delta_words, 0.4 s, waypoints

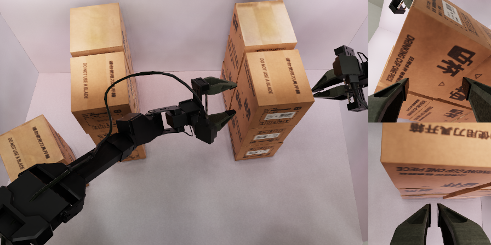R 325 677 417, -59 80 11, -9 -20 98, 6. L 113 685 397, 90 18 39, 5 86 -50, 69. Camera 985, 0 90 44, 100 0 0

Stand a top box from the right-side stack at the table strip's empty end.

R right 0 tipaway 0 close 1 L right 1 up 2 tipaway 0
